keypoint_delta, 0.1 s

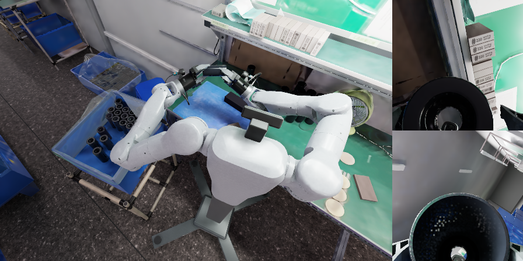R 120 565 735, -80 -35 49, -1 82 57, 52. L 59 564 731, 84 -16 52, 1 -95 -31, 75. Camera 860, 0 83 56, 100 0 0

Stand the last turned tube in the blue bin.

R500500500500514510500486490 L503500501498537512499462488
